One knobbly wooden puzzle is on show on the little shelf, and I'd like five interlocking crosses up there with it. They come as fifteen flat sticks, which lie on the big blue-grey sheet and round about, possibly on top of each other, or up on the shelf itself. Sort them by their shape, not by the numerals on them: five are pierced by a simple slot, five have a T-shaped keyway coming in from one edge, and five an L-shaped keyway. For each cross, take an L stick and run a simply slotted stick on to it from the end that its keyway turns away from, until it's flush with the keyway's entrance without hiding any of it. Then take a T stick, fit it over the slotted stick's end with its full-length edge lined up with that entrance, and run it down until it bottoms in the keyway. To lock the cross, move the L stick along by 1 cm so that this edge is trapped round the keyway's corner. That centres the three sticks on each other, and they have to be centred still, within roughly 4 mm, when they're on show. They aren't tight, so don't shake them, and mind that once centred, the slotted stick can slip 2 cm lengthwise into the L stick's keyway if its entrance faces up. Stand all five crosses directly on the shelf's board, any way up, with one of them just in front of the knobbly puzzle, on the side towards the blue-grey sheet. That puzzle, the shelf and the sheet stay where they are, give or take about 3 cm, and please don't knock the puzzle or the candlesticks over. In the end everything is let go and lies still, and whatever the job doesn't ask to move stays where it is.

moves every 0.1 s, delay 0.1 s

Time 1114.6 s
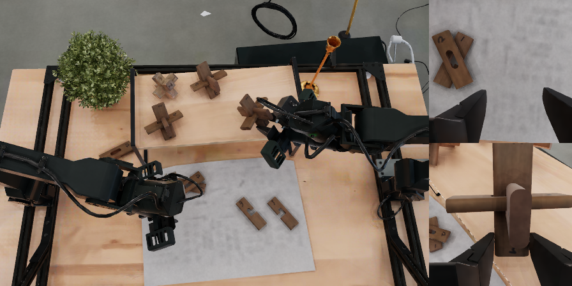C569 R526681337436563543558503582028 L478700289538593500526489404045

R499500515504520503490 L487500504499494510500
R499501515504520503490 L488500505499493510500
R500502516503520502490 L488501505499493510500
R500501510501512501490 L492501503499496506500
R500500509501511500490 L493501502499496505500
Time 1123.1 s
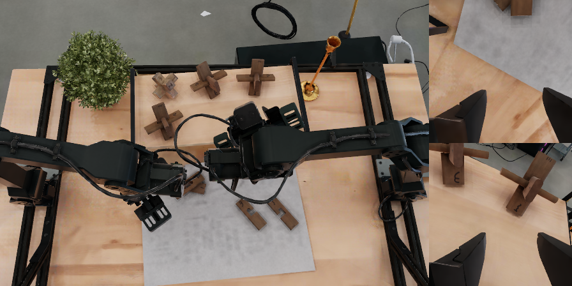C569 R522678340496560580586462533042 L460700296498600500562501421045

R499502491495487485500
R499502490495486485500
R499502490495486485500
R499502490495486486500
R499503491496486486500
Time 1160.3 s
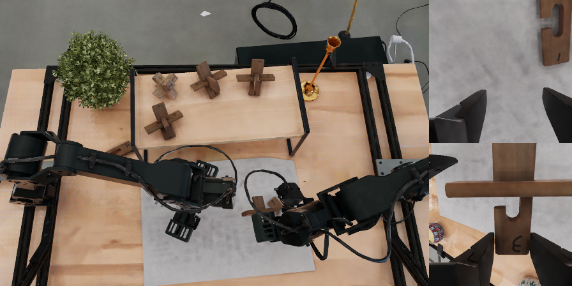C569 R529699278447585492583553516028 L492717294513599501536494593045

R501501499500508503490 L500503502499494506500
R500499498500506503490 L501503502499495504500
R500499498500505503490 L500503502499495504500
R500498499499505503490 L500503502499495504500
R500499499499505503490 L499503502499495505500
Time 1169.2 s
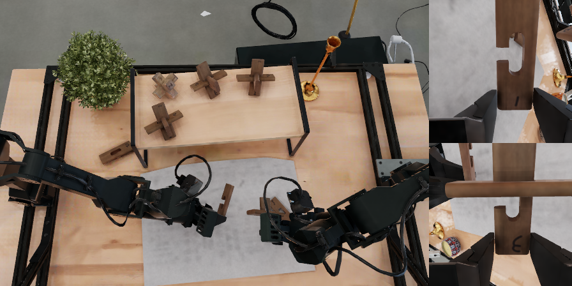C569 R529698277440580501580560502028 L506709287584555498548424456028

L504494501515508489490
L504494501516507489490
L505494501516507489490
L505495501516506490490
L504495501517506490490
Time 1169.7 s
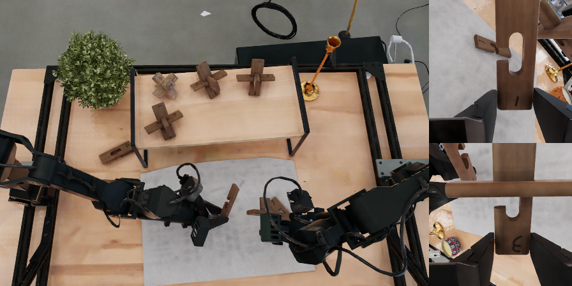C569 R529698277440580501580560502028 L508707288592540499528433431028

L504495501517505489490
L504495501517504489490
L505494501517504489490
L505494501517503489490
L504495501517502490490
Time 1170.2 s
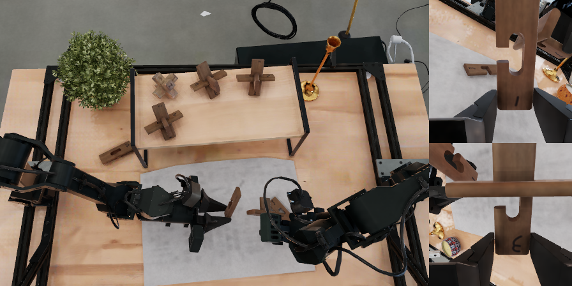C569 R529698277440580501580560502028 L511705288597524500511454412028

L504495501517502490490
L505494501518501490490
L505494500518501490490
L506493500518500490490
L508492500516499491490
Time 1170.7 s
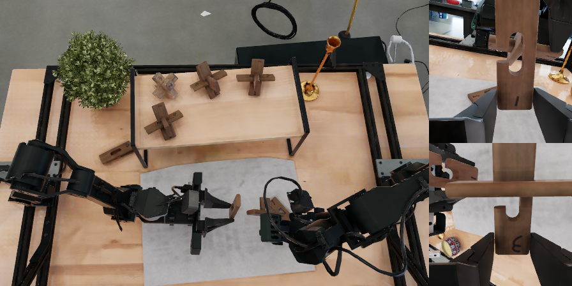C569 R529698277440580501580560502028 L513702288600508501502483401028

L511490498515499491490
L507493499509500495490
L503497500503500498490
hold
hold
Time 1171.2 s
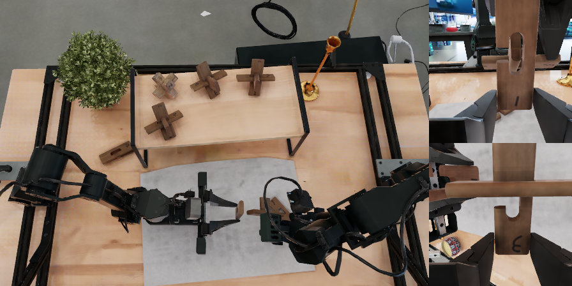C569 R529698277440580501580560502028 L516700288600499502502500400028

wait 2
R498500500500501501490
R495499500
R494499501500502501490
R495500501
R497499501
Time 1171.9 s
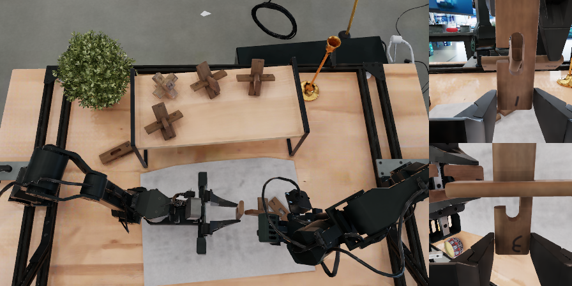C569 R528698277439579502579561502028 L516700288600499502502500400028

R497499500
R497500500
R497501500
R497501500
R497501500
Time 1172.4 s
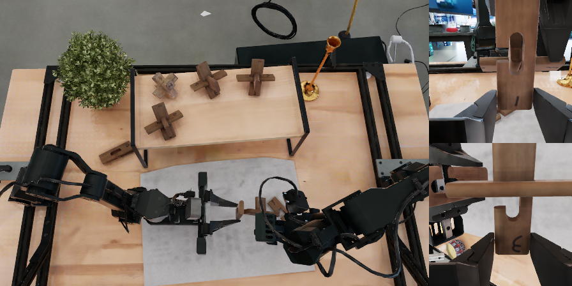C569 R526698277439579502579561501028 L516700288600499502502500400028

R497501500
R498499500500501493490
R499497500500501486490
R500497500499501488490
R501498500499500487490
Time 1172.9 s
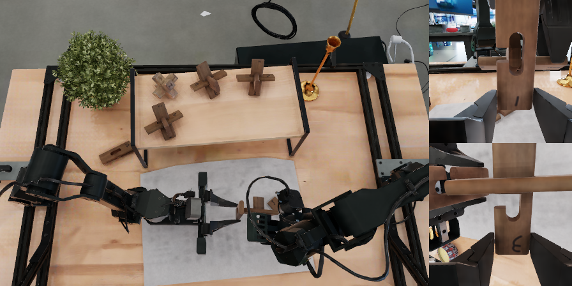C569 R526698277448585503585552501028 L516700288600499502502500400028

R500497500499500485490
R501496501500500488490
R501498500500500488490
R499497499499500487490
R499496500499500487490
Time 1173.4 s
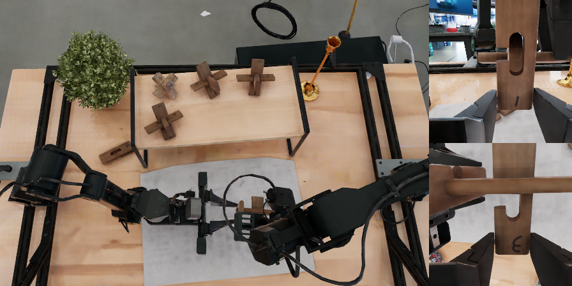C569 R525696277467594503595533500028 L516700288600499502502500400028

R501497500499500488490
R499496500500500489490
R499497500500500488490
R499497500500500491490
R498498500499500494490
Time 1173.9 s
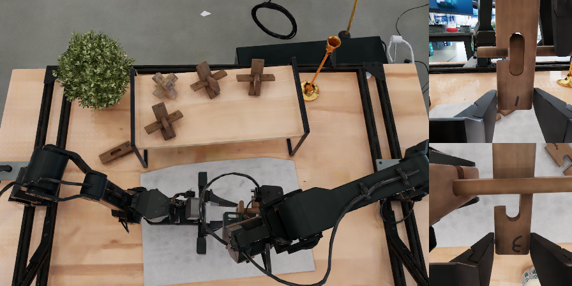C569 R525694277488599503599512500028 L516700288600499502502500400028

R497498500500500495490
R497498500500499496490
R498498500500500497490
R497498500
R496498500
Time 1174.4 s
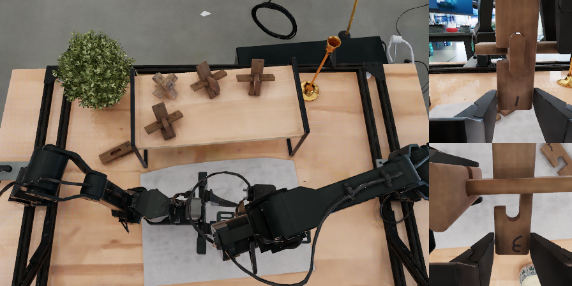C569 R523693277495600502600505500028 L516700288600499502502500400028

R495499501
R495500500
R495500500
R497500500
hold
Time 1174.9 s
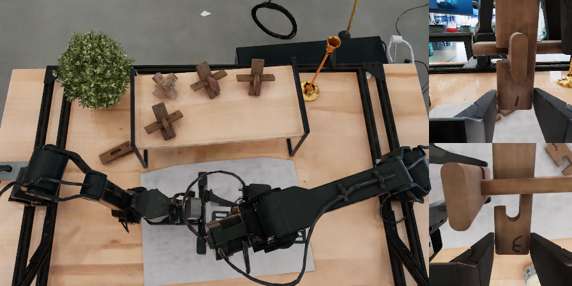C569 R521692277495600502600505499028 L516700288600499502502500400028

hold
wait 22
R501500501500498499490 L501500500
R500501502501498498490 L503501500
L505500500
L505500500
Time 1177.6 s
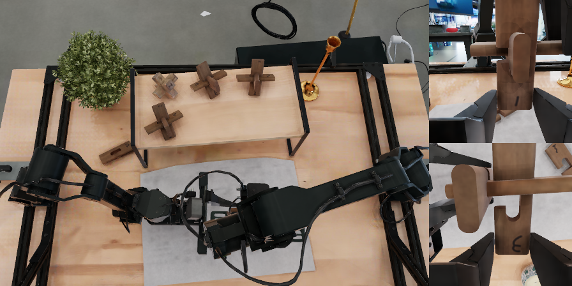C569 R521692277496600503600504502028 L517700288600499502502500400028

L505500500
L504500500
L505499500
L505499500
L505500500
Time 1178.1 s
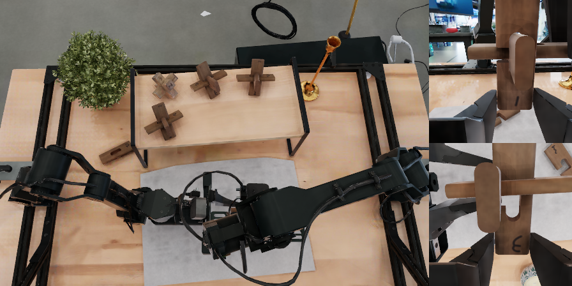C569 R521693277497600503600503502028 L519700288600499502502500400028

L504500500
L505500500
L505500500
L505500500
L504500500
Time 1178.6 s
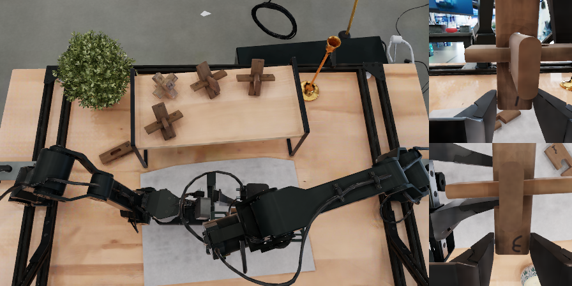C569 R521693277497600503600503502028 L521700288600499502502500400028

L503500500
L503500500
L503500500
L502501500
hold
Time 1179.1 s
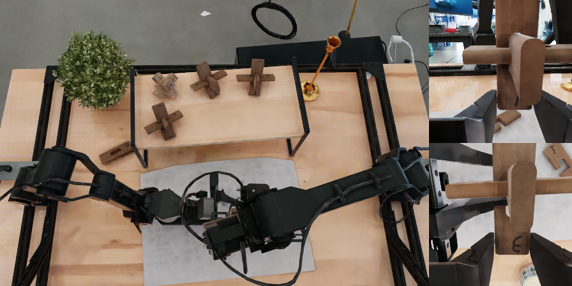C569 R522693277497600503600503502028 L523700288600498502502500400028

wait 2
R500500502
R501501504
R500500505
R500500506
R500500506
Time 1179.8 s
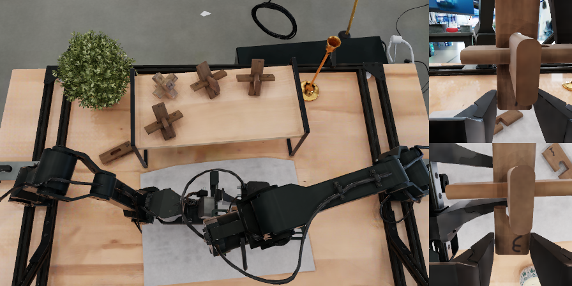C569 R522693278497600503600503501028 L523700289600499503503500400028

R500500506
R500500504
R500500502
L500500500500500500519
L500500500500500500519
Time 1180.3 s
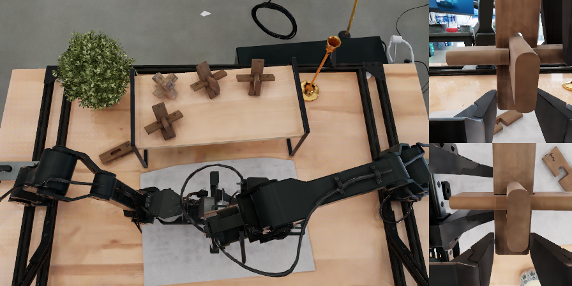C569 R521693280497600503600503501028 L523700289600499503503500400029

L500500499500500500516
hold
hold
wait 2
L494500500
L488500501
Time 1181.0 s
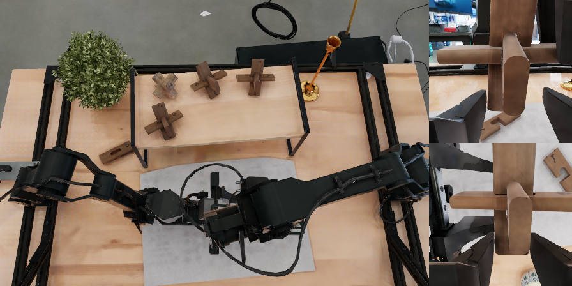C569 R521693280497600503600503501028 L522700288600499502502500400045

L485501500
L485500500
L485500500
L485500501
L485499501
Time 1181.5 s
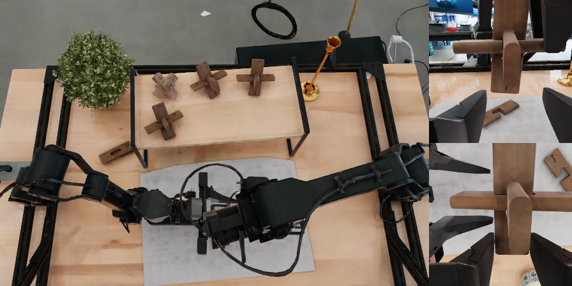C569 R521693280497600503600503501028 L515700288600499502502500400045

L485499500
L489499500
R500499502500498500490 L489499498500501501500
R500498504501496500490 L487500497
R501498505501495500490 L485500496501502502500
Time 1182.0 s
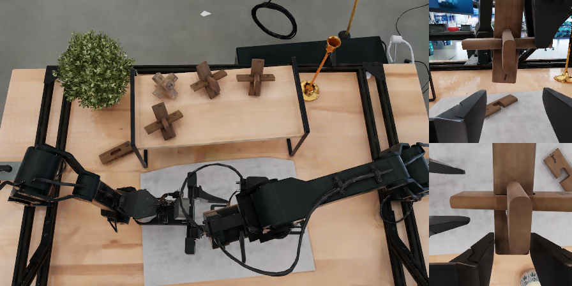C569 R521692281497600503600503503028 L509700288600500501501501400045

R501497505501495500490 L486501496501502502500
R502498505501496500490 L486500496501502502500
R501497504501496500490 L486501496501502502500
R501498504502496500490 L486501497501502503500
R500498505502496500490 L486501498502501505500
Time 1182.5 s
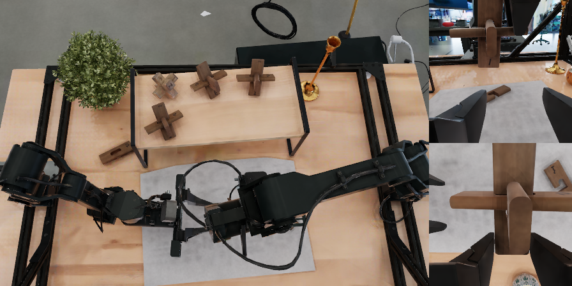C569 R521691283496600504599504511028 L502701286600503498498501400045

R500499505503496500490 L485501499503501506500
R500498504502496500490 L485501498503502506500
R500498504502496500490 L485501500502502506500
R500498504502496500490 L485502499502502506500
R500499503 L491501500502501504500
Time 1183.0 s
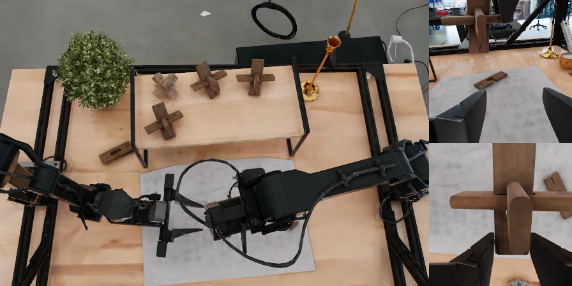C569 R521690285495600507598503518028 L494701285599514496495505400045

R500499503502498500490 L491500501502500503500
R500499504503497500490 L488501501502501505500
R500498505503496501490 L485503502502501506500
R500498505503496501490 L485503503503501506500
R500498505503496500490 L485502502503502506500
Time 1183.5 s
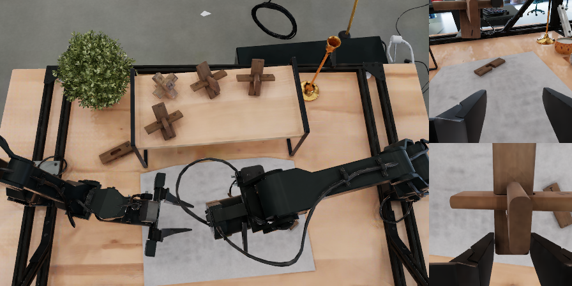C569 R521689287494599511597504524028 L488702285597522495493507400045

R499499504503497500490 L487501501502502506500
R499499504502497500490 L487502502502501506500
R499499505502497500490 L486501504502501506500
R500499505503496501490 L485502504502501506500
R499498505503496501490 L485502504502501506500
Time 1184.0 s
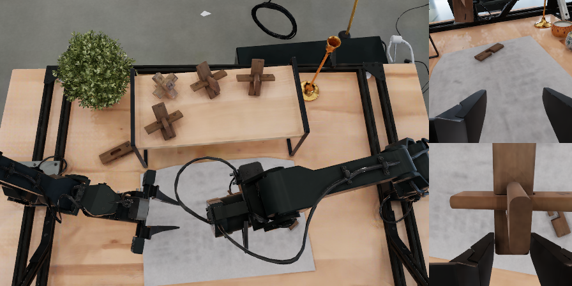C569 R521688289492599514595503530028 L481703286594533494490510401045

R499499505503496500490 L485503504503501506500
R499498504503496501490 L485503504503501506500
R500499503 L491501502501500503500
R500500504502498500490 L491501503501500503500
R499499504502498500490 L489501505502500504500
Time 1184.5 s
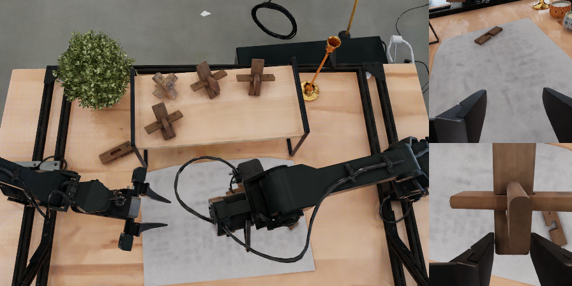C569 R520687291490598518593504535028 L475704287591541494488512401045

R499499505502497501490 L486503506502500506500
R499498506502497501490 L486503506502500506500
R499499506503497500490 L486502506502500506500
R499499505503497500490 L486501505502501506500
R499499504502497501490 L490500504501501504500
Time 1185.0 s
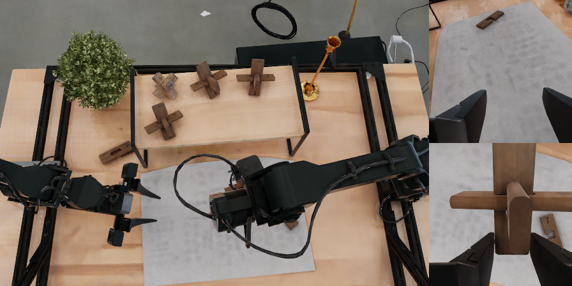C569 R520686294487597521592503540028 L468705290586550495487513402045

R499499505502497500490 L490501505501500504500
R499499506503498500490 L489500506501499505500
R499498506504498500490 L487502507502499506500
R499499506504497500490 L487502507502499505500
R498499506503497500490 L487502507501499505500
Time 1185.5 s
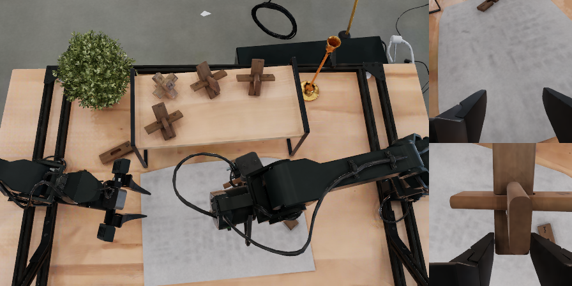C569 R519685296486596525590502544028 L462706293581558497486514402045

R499499507503497500490 L487501507501499506500
R499499506503498500490 L489501506501499505500
R498499505503498500490 L490501506501499504500
R498499506504498500490 L489502507501499505500
R498499507504498500490 L488501508501498505500
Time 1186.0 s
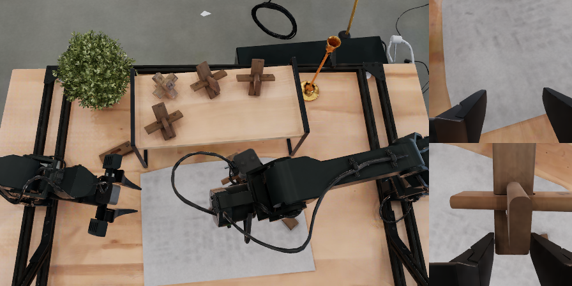C569 R518684299484594528588501548028 L456707296576565499487514402045

R498499508504498500490 L487502508501498506500
R498499508504498500490 L487502508501498505500
R498498508504498500490 L487502508501498505500
R499499505503499500490 L491501505501499504500
R498499506503499500490 L492501506500498504500
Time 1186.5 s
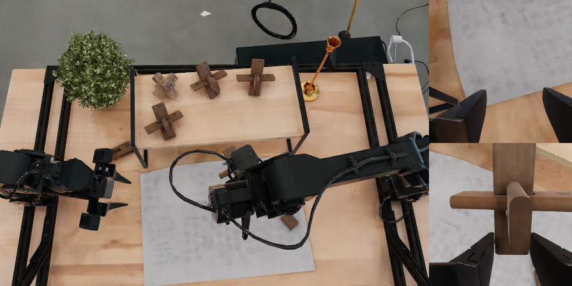C569 R517683303482592534586498552028 L450708300569572502489514402045

R497499508504499500490 L490501508500497505500
R497498509505499501490 L488502509500497506500
R497499510505499501490 L488502509500497506500
R497499510505499501490 L488502509500497505500
R498499509504499500490 L490501507500497504500
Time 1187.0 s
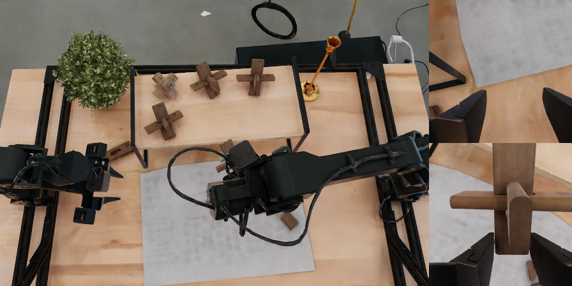C569 R515682307480590540585495553028 L444709303562579505493512401045

R497499509504499501490 L490502508500496505500
R496499511504499502490 L490502509500495506500
R496499512505499503490 L489503510500495506500
R496499512505499503490 L489502509499495506500
R497499511505500502490 L490502509499495505500
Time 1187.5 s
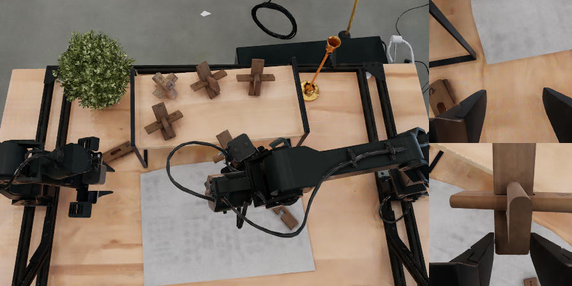C569 R513682312476586546584495554028 L439710307554584509500511401045

R497500512505500502490 L490502509499494506500
R496500513505501503490 L490503510499494506500
R496501515506501503490 L489502510499493506500
R496500515506501503490 L489503510499493506500
R496501515506502503490 L490503510498492506500
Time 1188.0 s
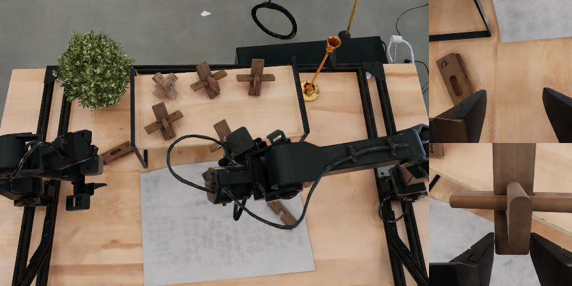C569 R511681318472580553584494553028 L433711312545589512509509401045

R496502514506503504490 L491503511497492506500
R496503514506503504490 L491503511497491507500
R497502512505502502490 L492502509498493506500
R498502511505503502490 L493503508498493505500
R498503511505504502490 L493503509497492505500
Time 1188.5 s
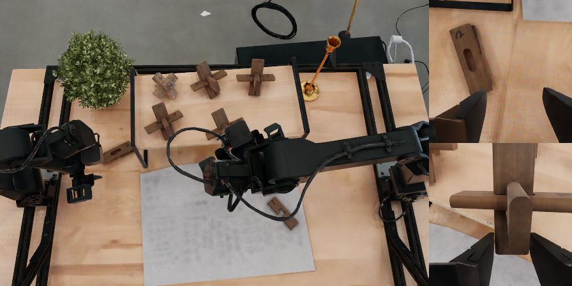C569 R509682325470573561587495549028 L429713317533594513522506403045

R497504511505505503490 L494503509497492505500
R498504510505504502490 L495502508497493504500
R499504508504504501490 L495502507497494504500
R499504508503504501490 L496502507497494503500
R499504507502504501490 L497502506497494503500
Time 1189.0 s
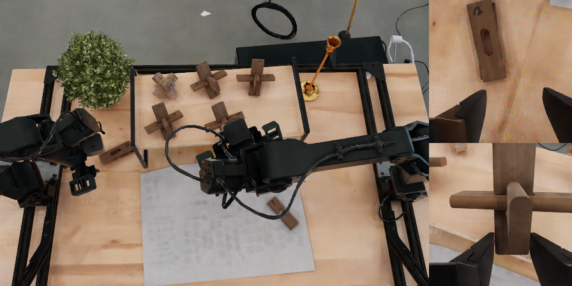C569 R508683329471567569590494543028 L425715321522597511534503406045

R499504507502504501490 L497502505498495503500
R499504505502504500490 L498501505498496503500
R500503505502503500490 L498502505498496502500
R500502503 L499501503499497501500
R500502503501502500490 L499501503499498500500
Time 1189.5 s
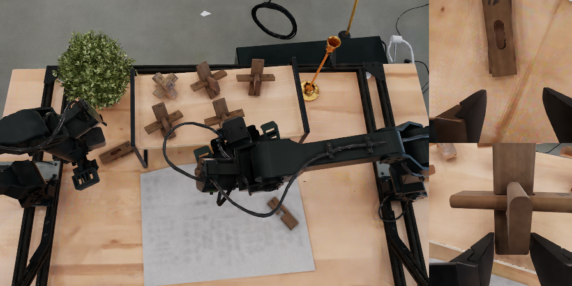C569 R507685332474564572593494538028 L424716323517598509541501409045

R500502503 L500501504500498500500
R500503503501502500490 L500502504500497500500
R500503503 L500502504500497500500
R500503503500502500490 L499502505499496500500
R500503503 L499503504499497500500
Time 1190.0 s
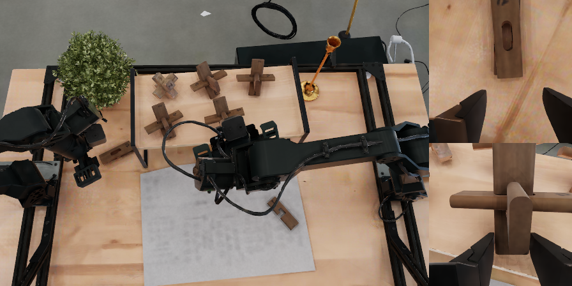C569 R507685334476563574593494535028 L423717325517598509546500411045

R500502502500502500490 L500502504500497500500
R500503502501502500490 L500502504500497500500
R500503502 L500502505500497501500
R500502502500502500490 L500502503
hold
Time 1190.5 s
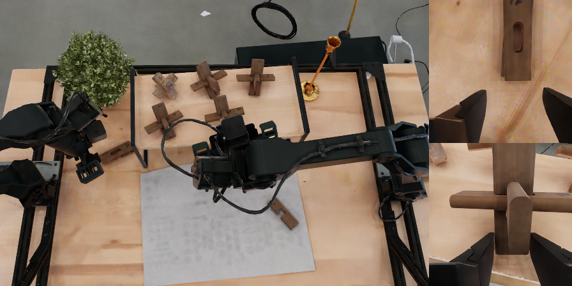C569 R507686335478563575594495532028 L423718327516598508550499413045

hold
hold
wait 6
R500502500
R500505500
R500504500
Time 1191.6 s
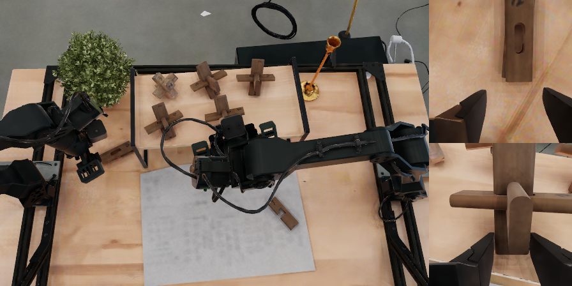C569 R507687335479563575595495531028 L423718327516598509550500414045

R500502500
R500502500
R500504500
R500504500
R500504500
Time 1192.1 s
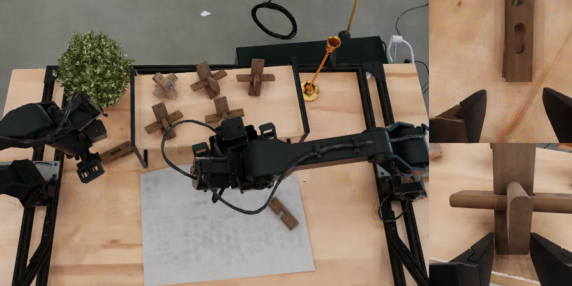C569 R507689335479563575595494531028 L423718327516598509550500414045

R500504500
R500504500
R500505500
R500500500
R500500500
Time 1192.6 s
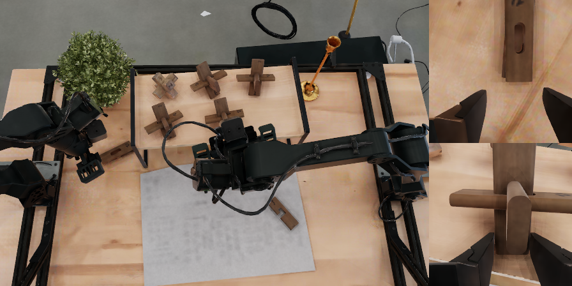C569 R507690335478562575595495531028 L423718327515598508550500414045

hold
hold
hold
R500501500500500500516
R500500500500500501516
R500501500500500500514
